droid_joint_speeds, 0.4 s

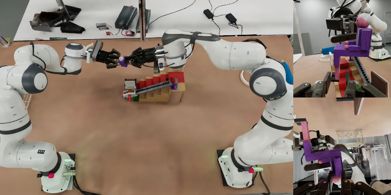R joints -5 35 58 -102 80 155 61, 503 93 350, 1 96 -28, -100 3 5, 19. L joints -3 39 -13 -98 -79 96 140, 567 127 255, -26 -96 -6, -96 26 -8, 32. Camera -157 -10 1206, 44 0 -90, -2 -100 -1

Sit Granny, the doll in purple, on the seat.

[0.00, 0.00, 0.00, 0.00, 0.00, 0.00, 0.00, 1.00, -0.04, -0.01, -0.04, -0.02, -0.03, 0.07, 0.01, 0.63]
